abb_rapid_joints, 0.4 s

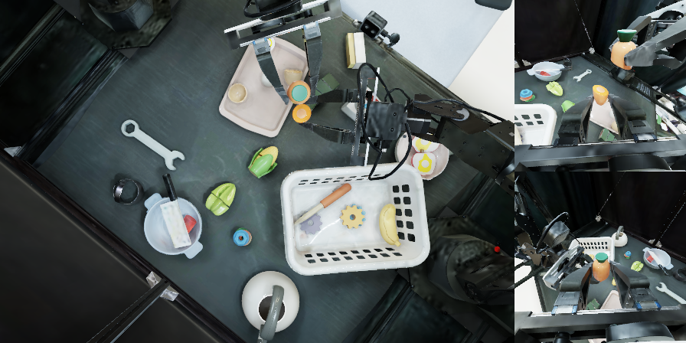R joints 19 -7 19 -70 52 99, 3 -5 295, 52 76 -39, 77 -61 -17, 29. L joints -21 -2 37 99 48 -141, -6 19 210, 47 -84 -27, -78 -53 32, 26. Camera 159 42 757, -7 -5 -100, -62 78 0
T_ROB_R: MoveAbsJ [18.6,-7.1,18.9,-70.4,51.7,99.0], vmax, fine, tool0;
T_ROB_R: g_MoveTo 29.5;
T_ROB_L: MoveAbsJ [-21.2,-2.4,37.1,98.7,48.4,-141.5], vmax, fine, tool0;
T_ROB_L: g_MoveTo 26.1;

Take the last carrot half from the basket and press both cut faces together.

T_ROB_R: g_MoveTo 0.0;
T_ROB_L: MoveAbsJ [-20.4,-0.9,35.0,102.7,47.7,-143.8], vmax, fine, tool0;
T_ROB_L: g_MoveTo 0.0;
